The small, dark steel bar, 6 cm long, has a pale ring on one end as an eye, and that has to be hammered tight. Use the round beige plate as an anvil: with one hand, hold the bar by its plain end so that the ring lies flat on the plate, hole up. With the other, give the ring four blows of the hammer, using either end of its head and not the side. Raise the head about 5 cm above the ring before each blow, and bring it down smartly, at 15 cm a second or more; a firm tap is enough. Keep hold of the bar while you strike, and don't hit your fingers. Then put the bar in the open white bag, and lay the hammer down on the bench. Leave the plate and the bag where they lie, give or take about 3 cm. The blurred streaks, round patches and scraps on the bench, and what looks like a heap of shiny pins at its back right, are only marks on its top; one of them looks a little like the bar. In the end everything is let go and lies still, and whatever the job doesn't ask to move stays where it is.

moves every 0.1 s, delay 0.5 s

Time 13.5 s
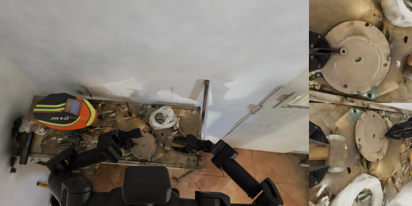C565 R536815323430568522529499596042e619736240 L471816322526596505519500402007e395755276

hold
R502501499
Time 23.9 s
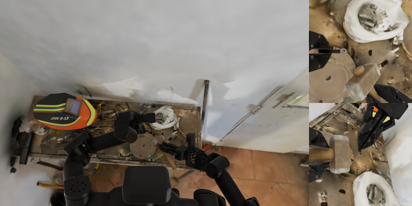C565 R517802318425553540566558547026e607753222 L491802342526596500504499400007e416752296

R524513505509496484490 L524511524
R518516504507497488490 L517519516
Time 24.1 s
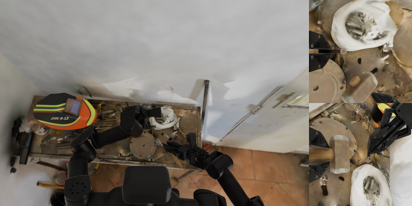C565 R524803320432560542572542555026e610749222 L499802350527596500504499400008e424749300

R511519503504498493490 L509524508
R506520503502500497490 L506525504e510499500
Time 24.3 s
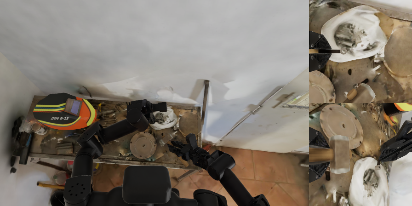C565 R531805320440567545575525562026e613745223 L506801358527596501503500400007e432747304

R504514505 L503520502e505497501
R503508506 L499513504
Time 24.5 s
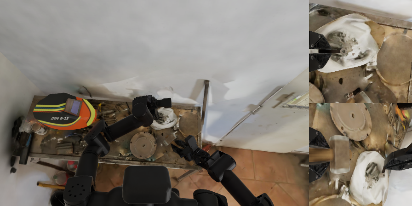C565 R536807321448571548575510566026e616741223 L512803364527596501503500400007e440745306

R503503507 L500507504
R504501506 L501505501
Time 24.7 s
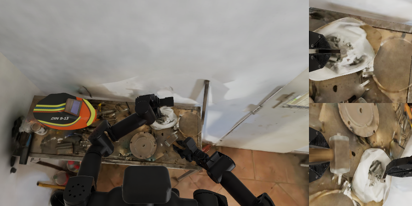C565 R539811321452572549573503568026e616740223 L515807367527596502503501400007e444745306

R505501505 L500502501
R505500504
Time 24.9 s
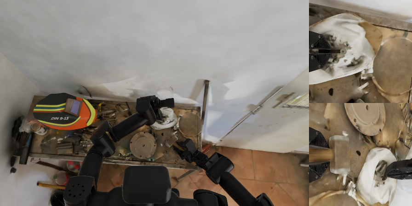C565 R539815321452573549573502568026e616741223 L516812367528596501504500400007e446745305

R505500504
R505500504
